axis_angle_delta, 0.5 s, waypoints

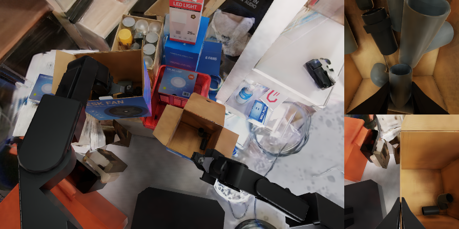R 389 18 308, 19 66 -72, 96 -26 1, 2. L 571 395 286, -6 19 -98, -98 -17 3, 29. Camera 349 86 976, 27 5 -96, 17 -99 0

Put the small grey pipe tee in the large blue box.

right position: 0.0 0.0 0.0; gripper: 0.0
left position: 0.2 0.1 -0.2; rotation: -0.94 -0.30 0.13 1.7; gripper: 0.0
